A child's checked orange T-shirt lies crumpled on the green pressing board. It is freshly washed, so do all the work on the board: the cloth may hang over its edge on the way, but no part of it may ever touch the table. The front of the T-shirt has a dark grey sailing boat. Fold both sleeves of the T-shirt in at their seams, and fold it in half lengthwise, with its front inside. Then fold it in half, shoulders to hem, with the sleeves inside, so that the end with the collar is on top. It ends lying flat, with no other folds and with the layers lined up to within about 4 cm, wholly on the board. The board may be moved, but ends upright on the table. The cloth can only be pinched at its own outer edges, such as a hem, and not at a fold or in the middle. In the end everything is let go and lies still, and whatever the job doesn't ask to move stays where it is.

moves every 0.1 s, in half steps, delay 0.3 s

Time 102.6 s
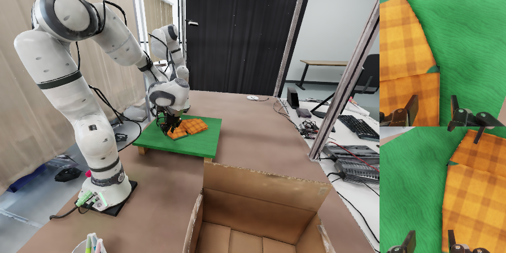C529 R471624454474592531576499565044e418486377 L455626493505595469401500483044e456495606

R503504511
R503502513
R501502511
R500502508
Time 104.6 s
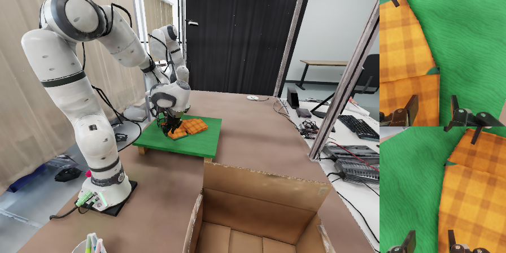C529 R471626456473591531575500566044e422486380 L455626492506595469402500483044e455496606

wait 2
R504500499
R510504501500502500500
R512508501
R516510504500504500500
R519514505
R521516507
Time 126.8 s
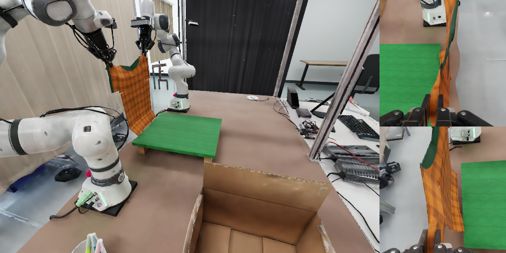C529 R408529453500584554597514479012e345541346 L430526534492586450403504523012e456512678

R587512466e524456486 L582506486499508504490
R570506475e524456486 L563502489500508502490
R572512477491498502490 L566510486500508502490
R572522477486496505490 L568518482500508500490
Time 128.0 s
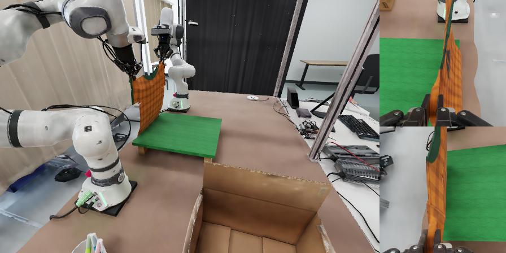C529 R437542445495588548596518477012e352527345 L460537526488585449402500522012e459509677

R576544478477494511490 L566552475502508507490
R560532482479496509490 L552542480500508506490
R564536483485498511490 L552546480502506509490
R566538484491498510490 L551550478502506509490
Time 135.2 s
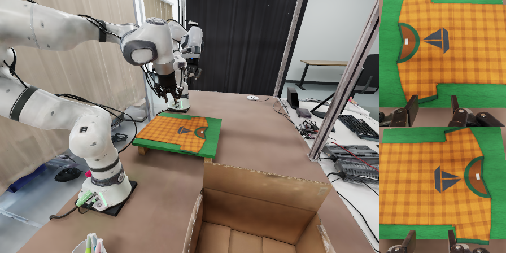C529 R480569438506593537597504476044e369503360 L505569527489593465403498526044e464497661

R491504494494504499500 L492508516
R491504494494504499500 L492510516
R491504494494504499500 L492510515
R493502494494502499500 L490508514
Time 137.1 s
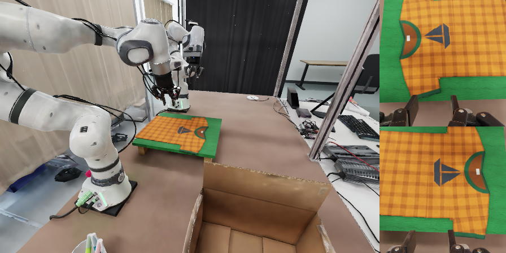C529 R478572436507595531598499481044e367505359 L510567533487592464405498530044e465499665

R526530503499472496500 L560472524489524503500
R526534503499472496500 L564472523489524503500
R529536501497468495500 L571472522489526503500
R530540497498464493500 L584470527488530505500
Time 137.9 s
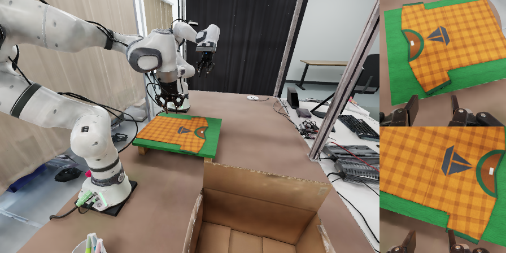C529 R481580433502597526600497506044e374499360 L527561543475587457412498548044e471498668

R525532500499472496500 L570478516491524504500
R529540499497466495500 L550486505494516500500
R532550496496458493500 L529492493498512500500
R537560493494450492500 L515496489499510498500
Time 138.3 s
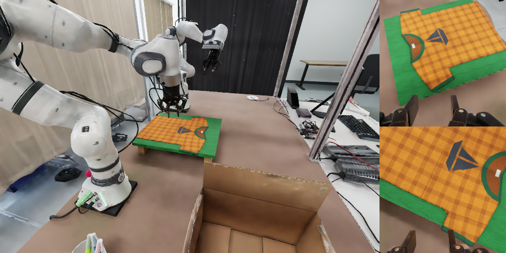C529 R483585432500597523598496520044e379497360 L536558547468584455418499557044e475496666

R537568493493446494500 L511496490499508498500
R537572491493444494500 L512496493499506498500
R539572493491444494500 L512496495
R539572493491444494500 L512496495
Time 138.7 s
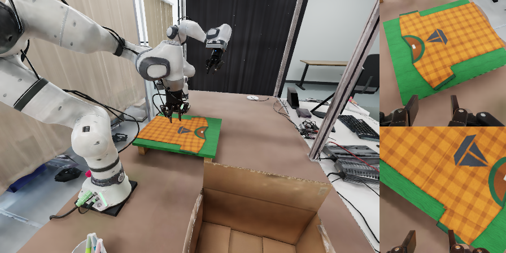C529 R485592429498598517591495540044e385493362 L541557549465582456420499561044e479494663

R537572493491444494500 L509498496
R537572493493442494500 L505498497
R537572493493442496500
R535572490491444496500
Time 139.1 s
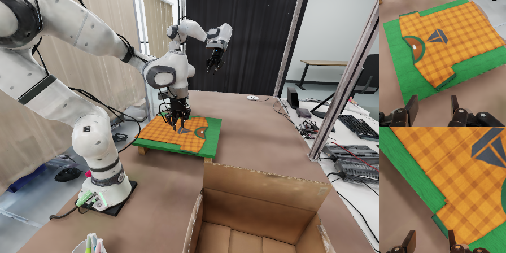C529 R489600427497599511580496560044e393490364 L542556548465583456422500562044e480494662

R535572492491444496500
R530572495495454497500
R525570500499464498500
R520562501500474498500
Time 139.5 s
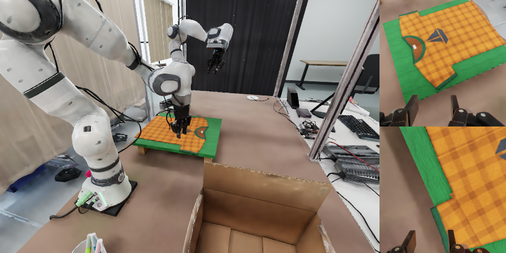C529 R493611424498600502557499582044e403487368 L543556548465583456422500563044e480493661

R516554502502484499500
R512546503502490499500
R512538503502492499500
R510534502502494499500
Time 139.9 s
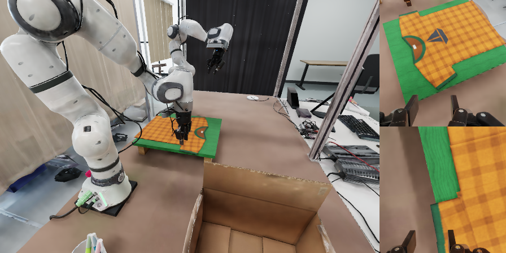C529 R495619423499600499543502590044e411486372 L543556548465583456422500563044e480493661

R510530502504494499500
R510530502504496499500
R508530502504496499500
R508526502
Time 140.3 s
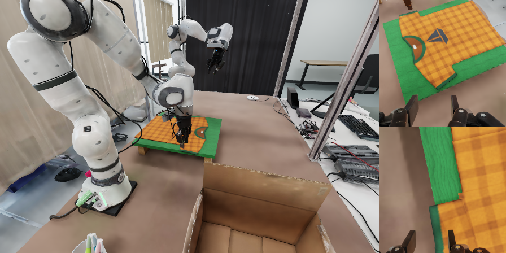C529 R495624423499600498542502591044e415486374 L543556548465583456422500563044e480493661

R508522502
R508516500
R510512501
R510510501
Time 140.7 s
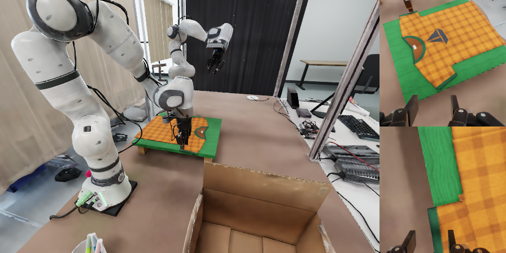C529 R495626423499600499542502591044e418486375 L543556548465583456422500563044e480494661

R510510501
R506510500
R502508500
R500504502
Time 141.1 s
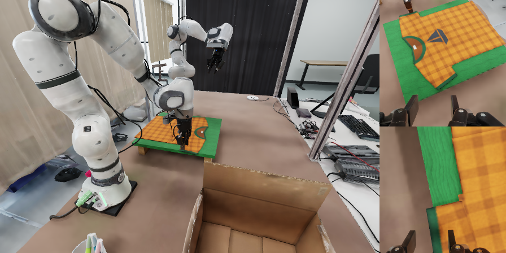C529 R496627423499600499541501591044e419486375 L543556548465583456422500563044e480494661

hold
R499498504
R499498504
hold
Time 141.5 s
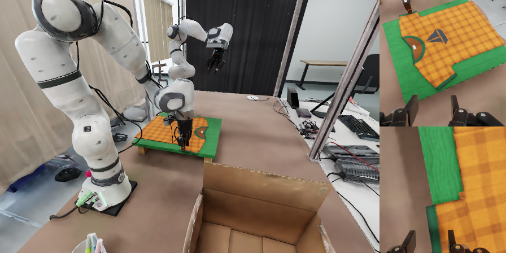C529 R497628423499600500540500592044e420486376 L542556548465583456422500563044e480494662

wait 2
R500508502
R500518502
R500528502500502500500
R498536501
R498532501
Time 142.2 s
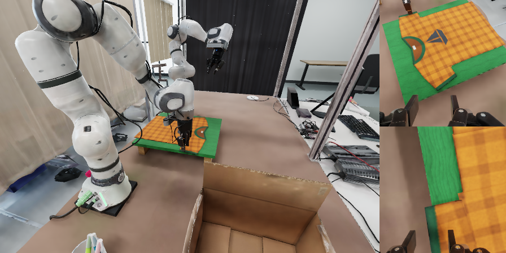C529 R497628423500600500540500592044e420486376 L542556548464582456422500563044e480494662

R498526500
R500516500498504500460
R500508500498504500460
R499504498498504500460
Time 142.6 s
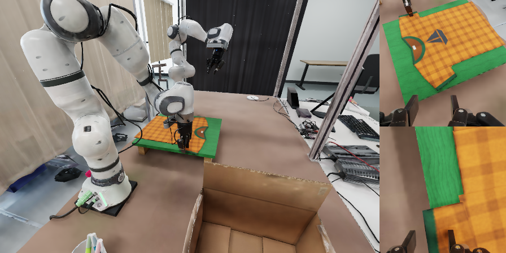C529 R497632423500600501540500592044e423486377 L542556548464582456422500563044e480494662

R496506493498504501469
R496506493498504501470
R496506493497504503470
R494508492497504503477
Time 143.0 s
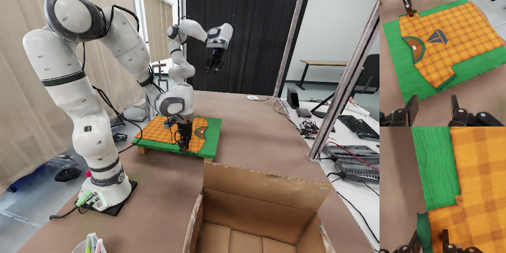C529 R497633424501600501539499592030e424486378 L542556548464582456422500563044e480494662

R497506495498504501487
R498482500481504501488
R500460502465502501488
R502442509452498502488
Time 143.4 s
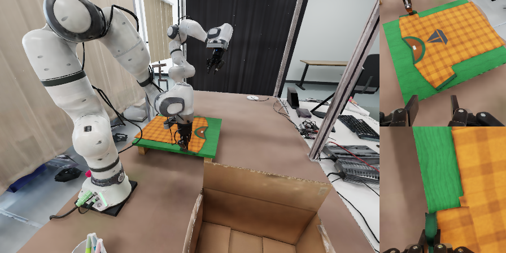C529 R497633424500600501540499592012e424486378 L542556548464582456422500563044e480494662

R510428519446498501490
R518428527444496500490
R523434533444496502490
R525446541445494505490
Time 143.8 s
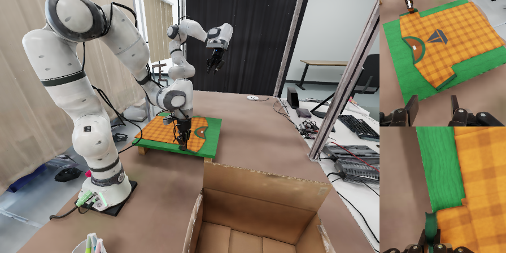C529 R495629424499599486540514591012e424486379 L542556548464582456422500563044e480494662

R525454550445492505490
R526468554445492507490
R527476556444492509490
R526488558444494510490
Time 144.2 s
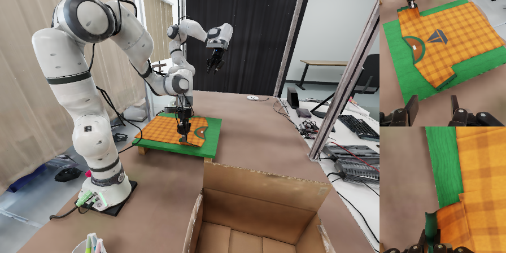C529 R496620427499593463537535586012e427487383 L542556548464582456422500563044e480494662

R528496559444494510490
R530508561444494510490
R530516561446494511490
R528524561448494511490
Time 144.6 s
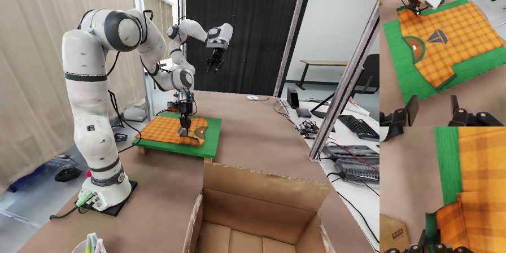C529 R497615433498579439531558575012e441493394 L542556548464582456422500563044e480494662

R527528556450494512490
R526532552462494511490
R526534550475492510490
R524518535485494509517
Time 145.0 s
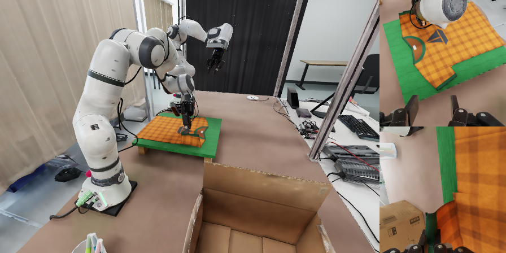C529 R499617441497558419522580556012e456508411 L542556548465582456422500563044e480494662

R523500522490496506517
R520486511495498503517
R519480505495498503508
R517468515503498503500
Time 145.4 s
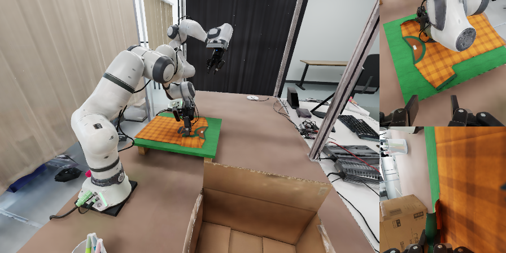C529 R500624446497548412517587547012e462521422 L542556548465582456422500562044e480494662

R514460526509498504500
R512456536516498504500
R505450538517498504500
R496432530530500505508
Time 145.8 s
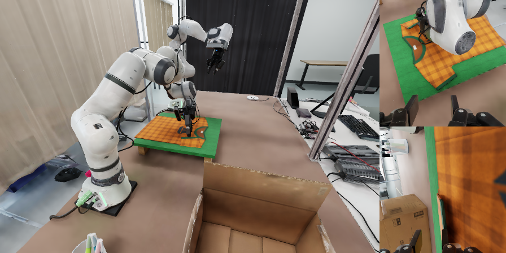C529 R501623449497548412516587547029e463523423 L542556548465582456422500562044e480494662

R491414518542500506508
R495412519550500506514
R499416518554500506507
R505444536549496500506
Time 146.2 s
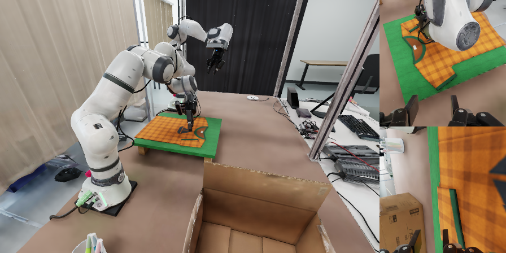C529 R503617454497555417514583554034e461520421 L542556548465582456422500562044e480494662

R507476555545492495500
R504500559535490492500
R503518569529490491500
R506524576529490491500
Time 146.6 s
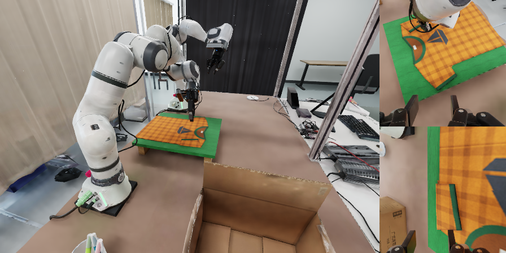C529 R506605461496574433514567573044e457509412 L542556548465582456422500563044e480494662

R514522584530492489500
R511516561521496491500e507502496
R512516565521496491500e511506499
R520518577524496487500
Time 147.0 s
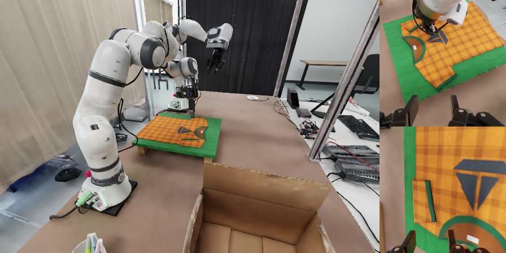C529 R507606472503584445512554583044e455507411 L542556548465583456422500563044e480494662

R526522591528494487500
R524518570521498489500
R523518574521498489500
R526518583525498490500
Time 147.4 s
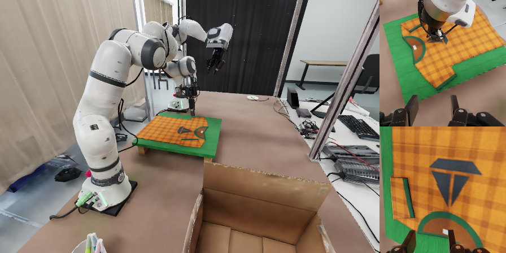C529 R509608482508589455510544589044e456507411 L542556548465583456422500563044e480494662

R529520598528496487500
R522516576521498489500
R520516577521498489500
R522518586523496489500
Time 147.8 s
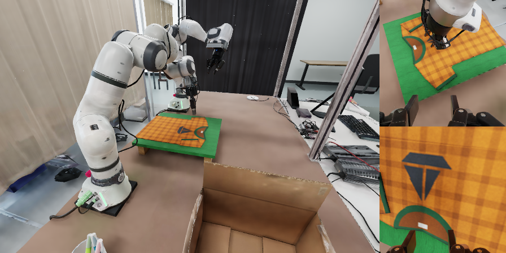C529 R512611493514593465509534594044e457509413 L542556548465583456422500563044e480494662

R524520599528496487500
R520516577521498491500
R519518579523498489500
R523518586525498490500
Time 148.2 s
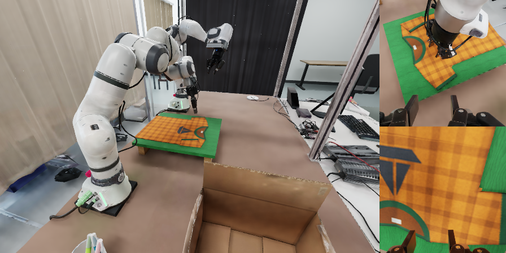C529 R515613504519595476507523597044e458511414 L542556548465583456422500563044e480494662

R526518593528496488500
R521516571521498491500
R518526560518500492500
R516532551514502493500
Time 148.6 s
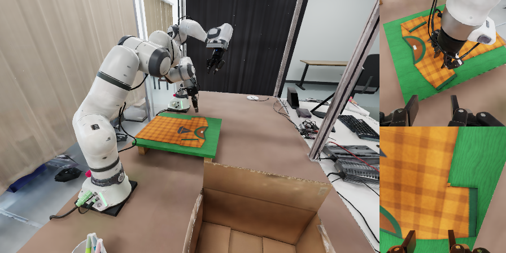C529 R517615515524596487505512599044e460514417 L542556548465583456422500563044e480494662

R515534547514502493500
R513526536510502494500
R512526526507504496500
R510524517505504495500
